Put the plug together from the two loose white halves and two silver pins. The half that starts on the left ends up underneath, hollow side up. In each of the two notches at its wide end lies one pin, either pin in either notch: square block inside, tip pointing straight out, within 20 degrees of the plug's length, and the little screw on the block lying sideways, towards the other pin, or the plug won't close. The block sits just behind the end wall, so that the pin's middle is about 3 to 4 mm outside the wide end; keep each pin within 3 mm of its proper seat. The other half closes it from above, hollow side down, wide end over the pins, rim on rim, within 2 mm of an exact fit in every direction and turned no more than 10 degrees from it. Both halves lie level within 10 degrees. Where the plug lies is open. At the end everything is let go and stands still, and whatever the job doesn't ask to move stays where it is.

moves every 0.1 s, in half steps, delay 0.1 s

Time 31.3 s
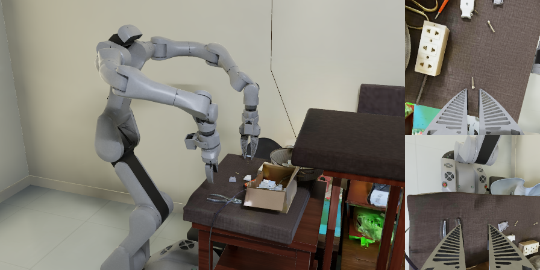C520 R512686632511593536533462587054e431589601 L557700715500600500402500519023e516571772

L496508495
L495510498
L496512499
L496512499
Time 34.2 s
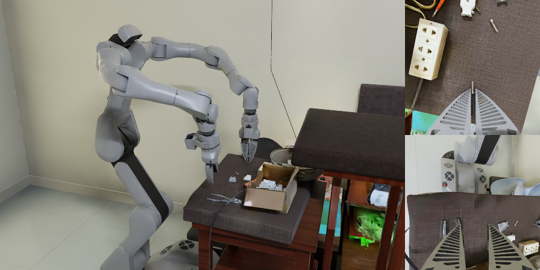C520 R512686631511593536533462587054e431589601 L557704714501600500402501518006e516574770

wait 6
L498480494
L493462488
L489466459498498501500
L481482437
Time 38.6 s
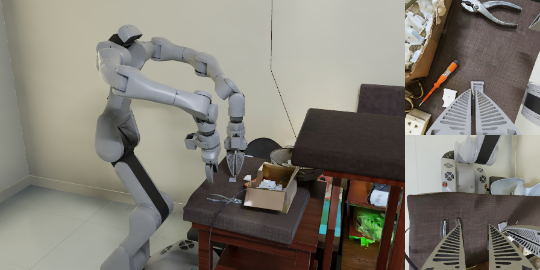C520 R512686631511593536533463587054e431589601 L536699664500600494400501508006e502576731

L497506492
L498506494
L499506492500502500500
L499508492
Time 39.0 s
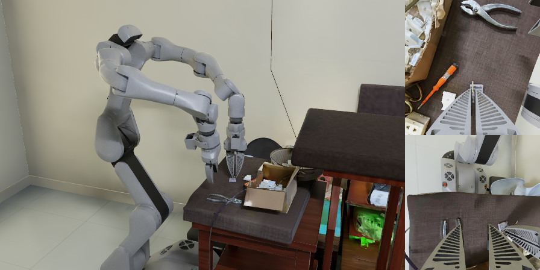C520 R512686631511593536533463587054e431589601 L536700662500600494400501508006e500577729

L500508494
L499510498
L500510500
L501508502
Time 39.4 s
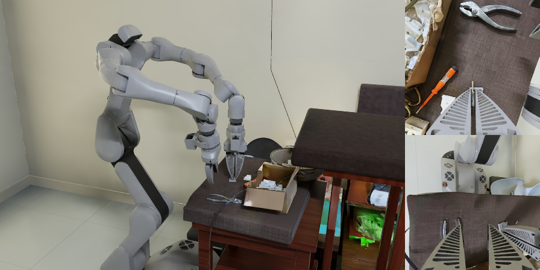C520 R512686631511593536533463587054e431589601 L536701661500600494400500508006e499577727

L503506501
L503504501
hold
hold
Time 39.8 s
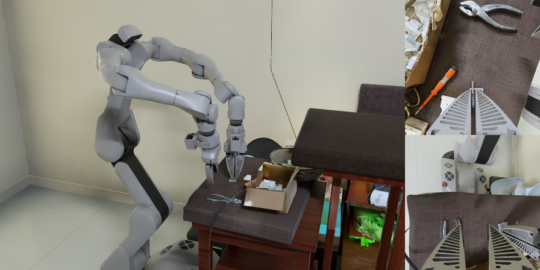C520 R512686631511593536533463587054e431589601 L536702661500600494400500508006e498578726

L501504502
hold
hold
hold
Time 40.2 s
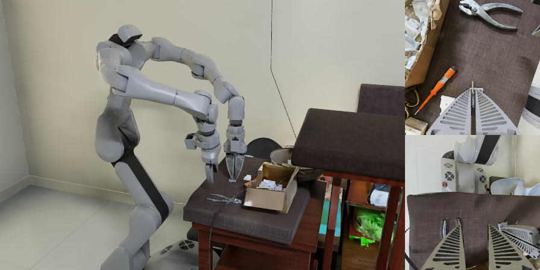C520 R512686631511593536533463587054e431589601 L536702661500600494400501508006e498578726

hold
L500498500500500500508
L500498500500500500508
L501480504500500500506
L501464504
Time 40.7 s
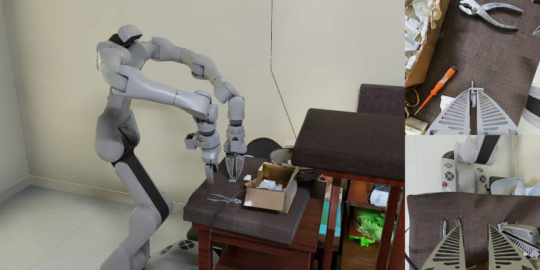C520 R512686631511593536533463587054e431589601 L536702661500600494400501509012e499578727

L509470518500486500500
L509484531503472501500
L511500547505466502500
L507510549506464504500
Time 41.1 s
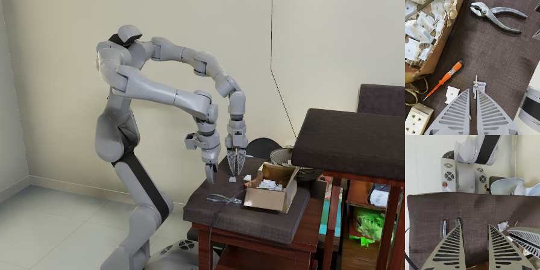C520 R512686631511593536533463587054e431589601 L538697664502600494400501497012e502575730

L502510535505478502500e505500507
L498510530503482503500
L510500526503478501500
L508506533503478503500
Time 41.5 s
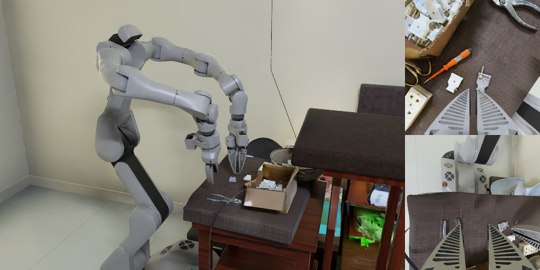C520 R512686631511593536533463587054e431589601 L539698671501600497402500480012e503576732

L505502519503488501500
L506498515502490499500
L503498514502488499500
L507496514502488499500
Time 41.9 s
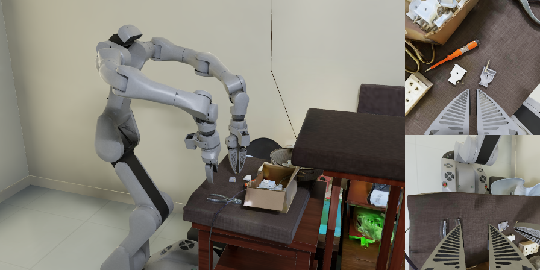C520 R512686631511593536533463587054e431589601 L540700674501600499404500471012e503576732

L507496514500488500500
L505498513501490502500
L506500515501492502500e499492498
L502498512501492502500
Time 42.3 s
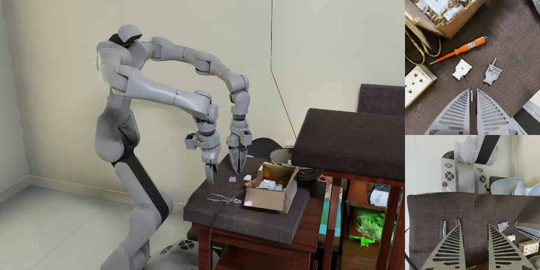C520 R512686631511593536533463587054e431589601 L541700678500600500407500464012e503575733

L507494502499494498500
L502496499
L494500502e496496495
L492500501
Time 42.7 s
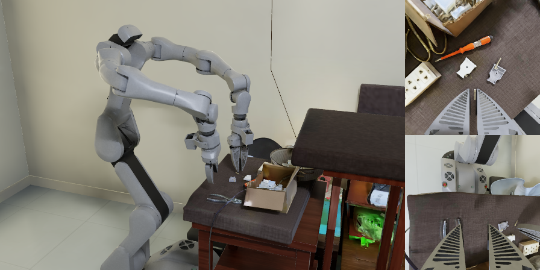C520 R512686631511593536533463587054e431589601 L542700679501600500408501461012e503574733

L500494494
L496498495
L497502503
L498502505
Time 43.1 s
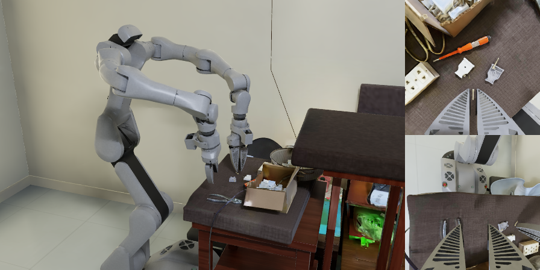C520 R512686631511593536533463587054e431589601 L541699678501600500408501461012e503573732

hold
hold
hold
hold
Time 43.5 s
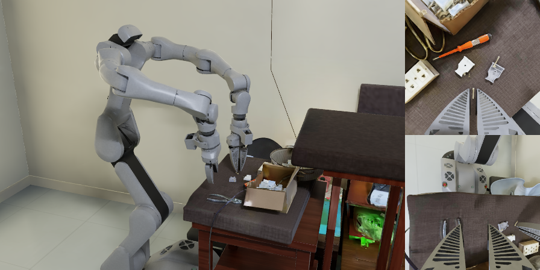C520 R512686631511593536533463587054e431589601 L541700679501600500408501461012e503573732

hold
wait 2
L501504497500500500509
L502508495500502500509
L505506496500502500505e483498476
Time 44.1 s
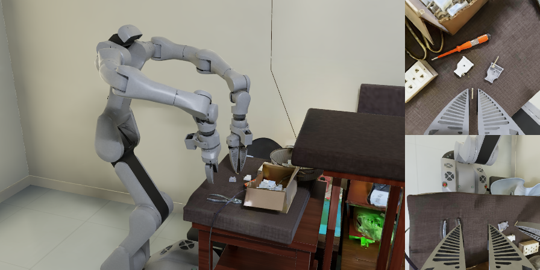C520 R512686631511593536533463587054e431589601 L541700678500600500408500461018e503573732

L504506494e480496473
L508500486499502498500
L502500489
L502504495
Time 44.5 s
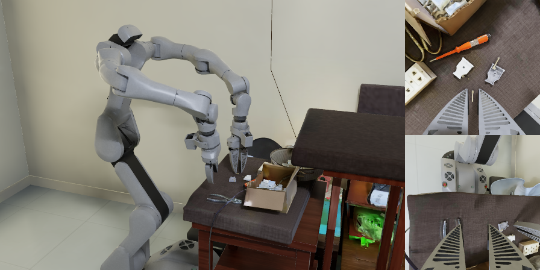C520 R512686631511593536533463587054e431589601 L541702677500600500407500462020e499573728

L504506501
L504506501
L503504501
L503504501
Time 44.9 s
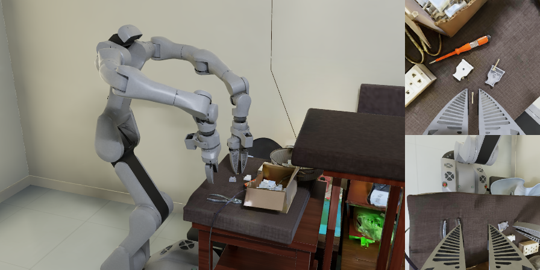C520 R512686631511593536533463587054e431589601 L541702677500600500407500463020e499574727

L501504504
L501502504
hold
hold
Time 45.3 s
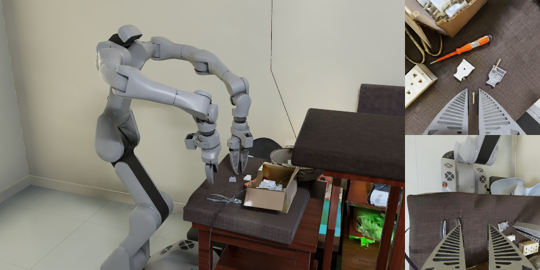C520 R512686631511593536533463587054e431589601 L542702677501600500407501463020e499574727

hold
L498504501
L498506501
L500506500
L504506501
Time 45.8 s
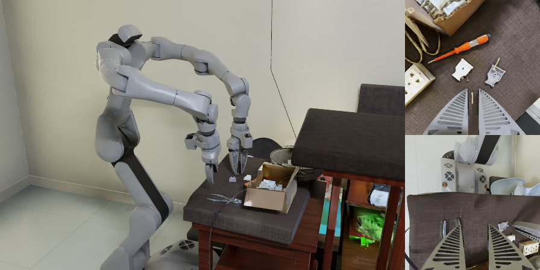C520 R512686631511593536533463587054e431589601 L541703677500600500407500463020e499574727

L504504501
L504502499e490498489
Le490498489
L500500500500500500500
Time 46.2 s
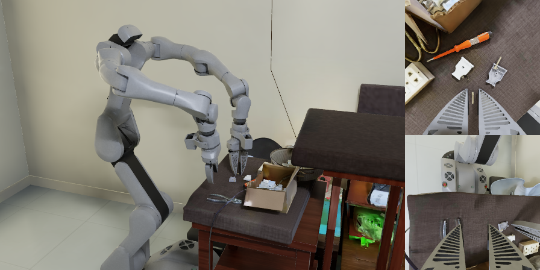C520 R512686631511593536533463587054e431589601 L541704678500600501407500463020e498575726

L500500500
L500498500
L502496499
L502494499
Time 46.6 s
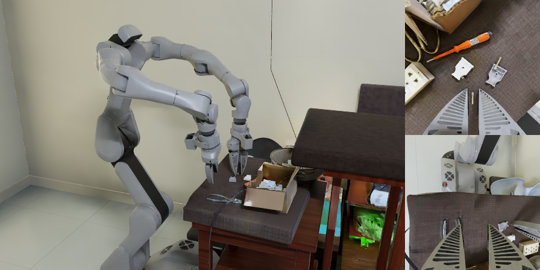C520 R512686631511593536533463587054e431589601 L541704678500600501407500462020e497575725

L503492501
L505494502
L504496501
L503496501
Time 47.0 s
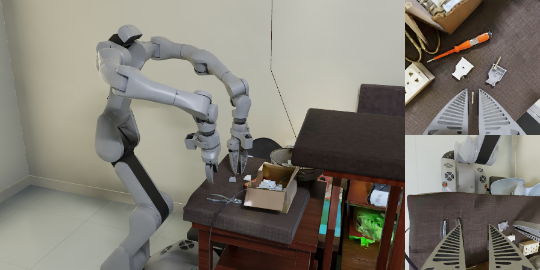C520 R512686631511593536533463587054e431589601 L541704678500600501407500463020e497574725

L504496501
L505498502
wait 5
L504500499
L505500496499502498500
L500502494e503496503
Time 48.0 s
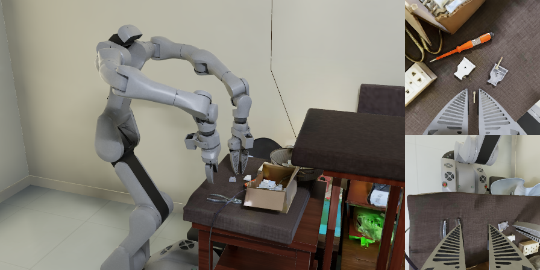C520 R512686631511593536533463587054e431589601 L542703678500600501407501463020e497574725

L495502493
L493500492
L493500492
L493500494
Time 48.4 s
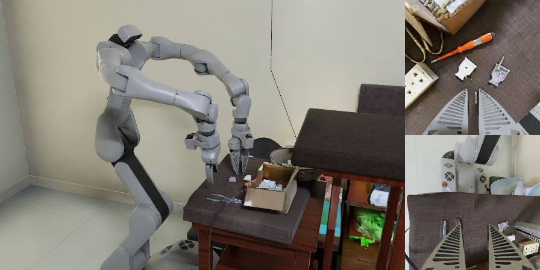C520 R512686631511593536533463587054e431589601 L543703678501600501407502463020e497574725

L496500495
hold
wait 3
L497502499500498500492
L497504497500498500492
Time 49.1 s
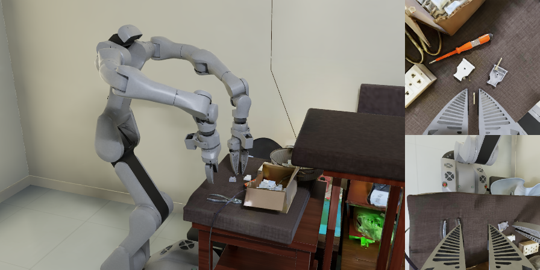C520 R512686631511593536533463587054e431589601 L542703677501600500407501463018e497574725

L498506501
L497506503
L499506504
L501504504
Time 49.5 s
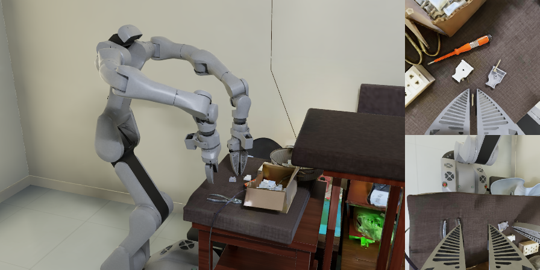C520 R512686631511593536533463587054e431589601 L542704677500600500407500462011e497575725

L501504504
L502504506
L504504505
L501502502
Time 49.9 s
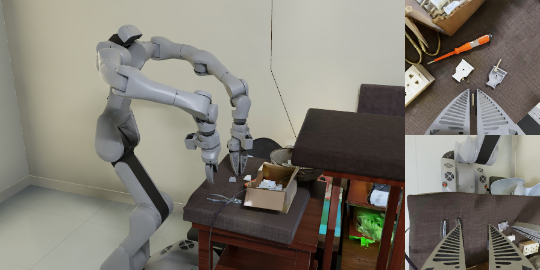C520 R512686631511593536533463587054e431589601 L542704677500600500407500462011e497575724

hold
hold
hold
L501502502500500500495
L501500502500500500495
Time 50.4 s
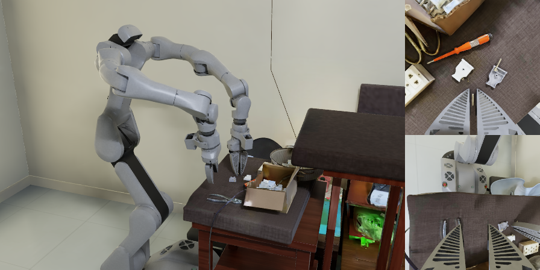C520 R512686631511593536533463587054e431589601 L542704677501600500407501462010e497575724

L500500500500500500495
hold
hold
hold
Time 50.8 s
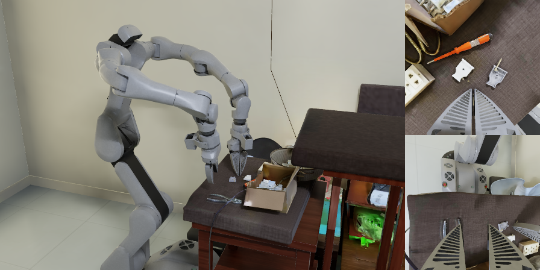C520 R512686631511593536533463587054e431589601 L542704677501600500407501463002e497574725

L500500500500500500507
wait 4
R506500511500500500495 L499478503
R513500523502500499495 L498456505
R518500532504500499495 L499462509493514494500
R515502531504500501495 L502480510488528490500
R514504531504500501495 L500490511485534488500
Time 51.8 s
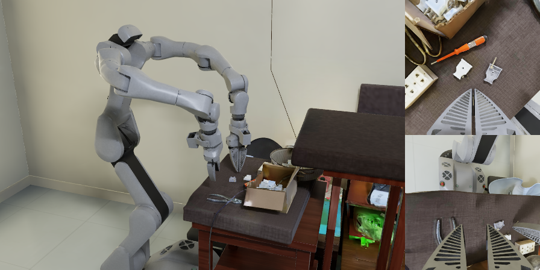C520 R514685635512592537532461587048e432589601 L541700677503600499406502466002e502570731

R513506529504502501495 L502488510484534487500e535454579
R514506531504502499495 L503490508484534487500e526458571
R514506531504500499495 L503484501484534487500
R512506532504500501495 L498488505484534487500
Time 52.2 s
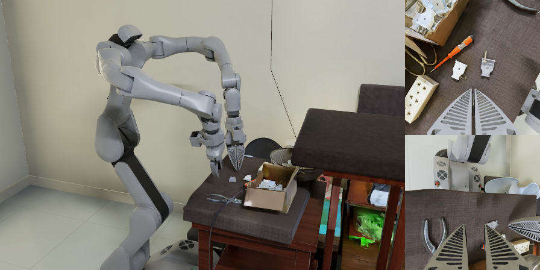C520 R517685641512591540532459585038e434590602 L541699679511598486401510493002e511561749

R514504533504502501495 L495492508485534488500
R515504531504502499495e512494504 L495492508485534488500
R514506531504500499495 L494490507485534488500
R522496530504500499495 L491490505485534488500
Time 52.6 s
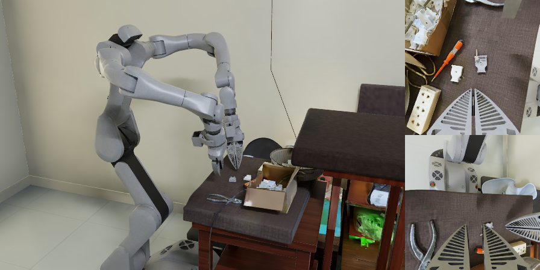C520 R519686647512590542532456584030e436590603 L540698681515595474403519516002e514558762

R520498531504502499495 L493490505485532488500e505500566
R517502530504502499495 L493490505485532488500e505504566
R514504531504500499495 L491494510485532488500
R514504533504500501495 L489494510485534488500
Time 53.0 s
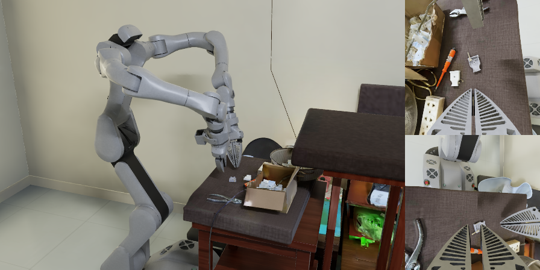C520 R523686653513589544532454583022e438590605 L540697682516591461412531536002e515558774

R516502532506502500500 L493490505483534489500
R518502532 L493490505483532489500
R518500532506502498500 L493490505485532488500
R520500531 L493488505485534488500
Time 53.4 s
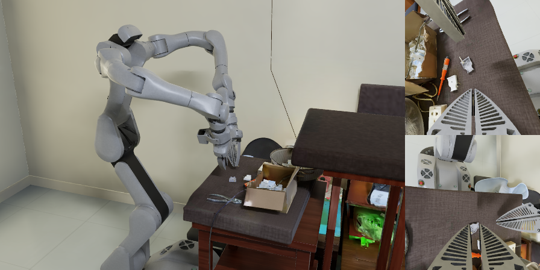C520 R525686659514587547532451581018e441591606 L538697684512585449426542553002e514559783

R518502532506500498500 L498488505485534488500
R519500534 L498490507485532488500
R518502532504502499500 L498492507484532487500e496522531
R518502532 L498494507484532487500e497526527
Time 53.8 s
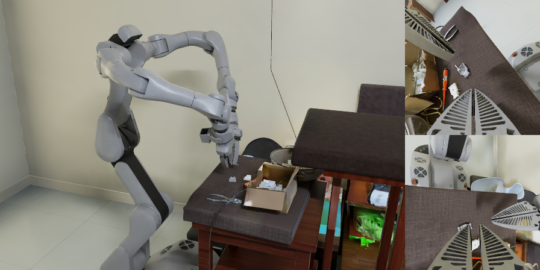C520 R528686665515586549531449580018e443592608 L537695686506578438446554564002e514561789

R516502532504500499500 L495498510485532488500
R517500534506500498500 L495498508486532490500
R518500532506500498500 L493498511486532490500
R518502532504502499500 L493498509487534488500
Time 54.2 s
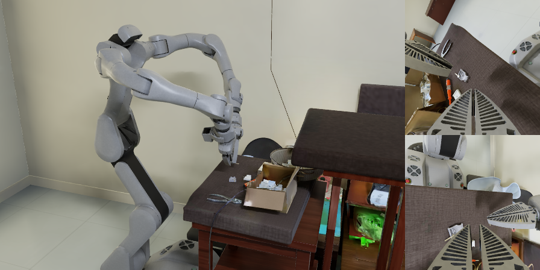C520 R531686671515584551531447579018e445593610 L536694687497571430467565568002e514566791

R518502532504502499500 L493498509487534488500
R516500532506502500500 L492498507485534488500
R519500534506500500500 L490500508486534490500
R519500534 L491500510488532490500
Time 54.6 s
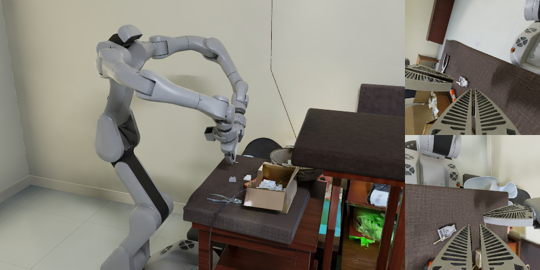C520 R534687675516583553531445577018e447594612 L536693689487566426488573567002e515570788

R513500536504500499500e509520514 L490500508487532488500e506534475
R508500523e503518508 L493500505492520495500e502524487
R504508518504502501500 L494504507494516496500
R508506516 L494502507493520494500
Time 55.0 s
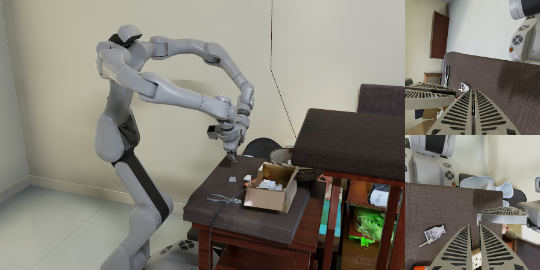C520 R537686681517581555531442576018e450597614 L534693691476561424508579561002e516576783

R511502517 L494498502492520495500
R509500514 L494500500494512496500
R508504510 L497500497
R505506509 L499498496
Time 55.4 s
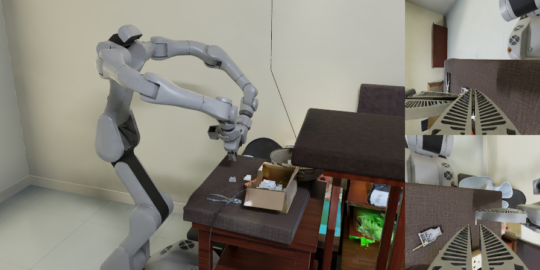C520 R538687684517581556531442575018e451598616 L534693692470559425517581557002e516578779

R505508509
R505510509
R507510508
R506508504
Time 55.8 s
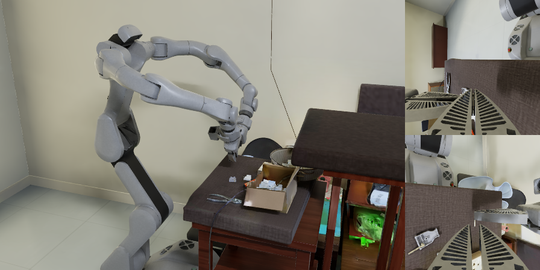C520 R538688685517581556531442575018e451599616 L533693691470559425518581556002e516578779

R504504501
R504502499
hold
hold
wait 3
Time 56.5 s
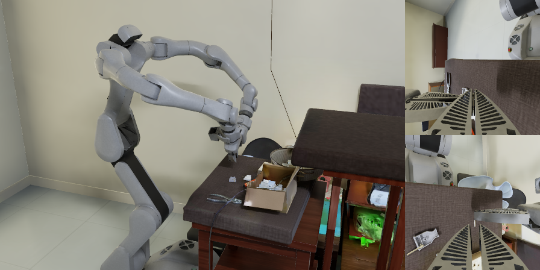C520 R538689686517581556531442575018e451599617 L533693691470559425518581556002e516578779

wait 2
R501504504
R503508508
R503508508
R503508508
R503508508
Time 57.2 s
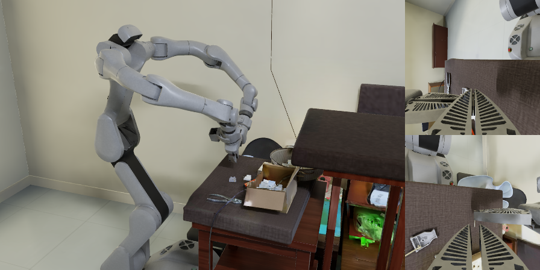C520 R539690687517581556531442575018e452600618 L533693691470559425518581556002e516578779

R502508506502502499500
R502508506
R500510506
R500506506
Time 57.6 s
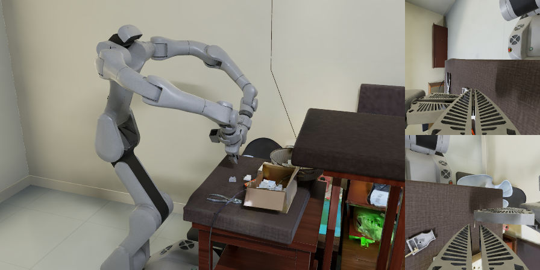C520 R540692688518581556532441574018e452601618 L533693691470559425518581556002e516578779

R500506506
R502508506
R501506504
R499504504
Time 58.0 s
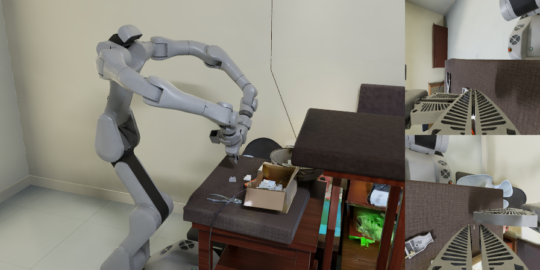C520 R540693689518580557532441574018e452602619 L533693691470559425518581556002e516578779

R499504504
R499504503
hold
hold
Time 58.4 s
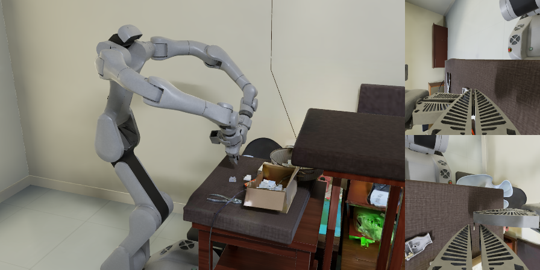C520 R540694689518580557532441574018e453602619 L533693691470559425518581556002e516578779

hold
R498500501500498500495
R498500501500498500495
R496500501500498500495
R498500501500500500495
R498500501500500500495
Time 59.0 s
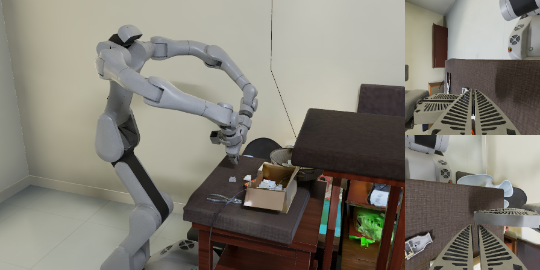C520 R540694689518580557531441574009e453602620 L533693691470559425518581556002e516578779

R500500500500500500495
hold
hold
hold
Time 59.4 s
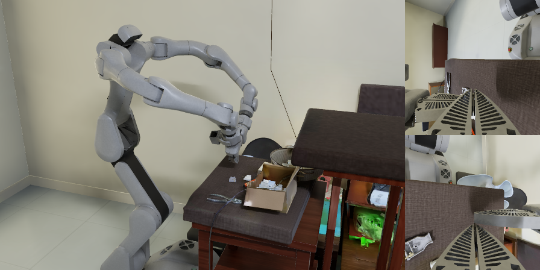C520 R540694689518581556531441574001e453602620 L534693691470559425518581556002e516578779

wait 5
L500500500501500502515
L500500500501500502515
L500500500500500500511
hold
hold
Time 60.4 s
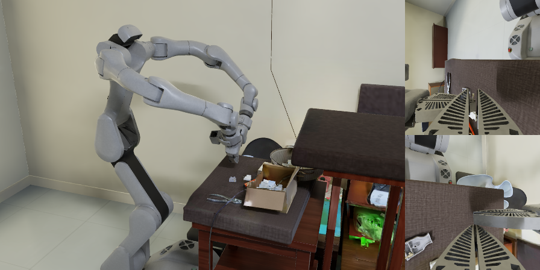C520 R540694689518580557531441574001e453602620 L533693691470559425517581556016e516578779

hold
hold
L506494511
L509486520
L514476531
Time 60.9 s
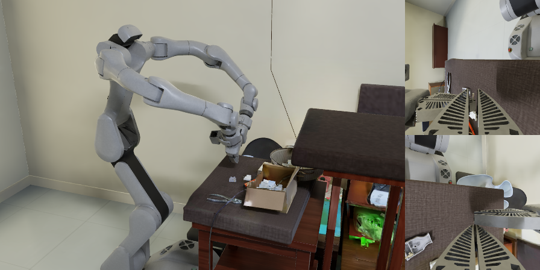C520 R540694689518580557531441574001e453602619 L534692692470559425518581556017e516578779

L516470537
R498502490495510504500 L519462546
R495504481493520509500 L520456554
R495502474493524509500 L525452557
